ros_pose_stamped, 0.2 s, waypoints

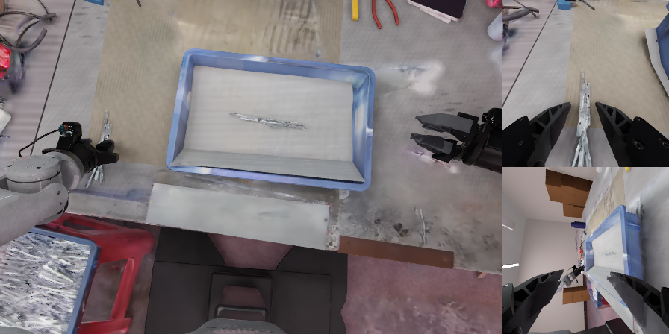R 404 -289 199, 31 92 -23, -4 -23 -97, 78. L 360 367 30, 57 2 -82, 4 -100 0, 42. Camera 150 16 850, 23 0 -97, 10 -99 2
right_pose: {position: {x: 0.4039, y: -0.2885, z: 0.1988}, orientation: {x: -0.777, y: 0.115, z: -0.109, w: 0.610}}
right_gripper: {position: 0.0782}
left_pose: {position: {x: 0.3598, y: 0.3673, z: 0.0300}, orientation: {x: -0.954, y: -0.019, z: -0.299, w: 0.005}}
left_gripper: {position: 0.0416}

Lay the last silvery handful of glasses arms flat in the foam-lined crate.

right_pose: {position: {x: 0.4038, y: -0.2886, z: 0.1989}, orientation: {x: -0.777, y: 0.114, z: -0.110, w: 0.610}}
right_gripper: {position: 0.0788}
left_pose: {position: {x: 0.3588, y: 0.3672, z: 0.0249}, orientation: {x: -0.954, y: -0.024, z: -0.299, w: 0.007}}
left_gripper: {position: 0.0417}
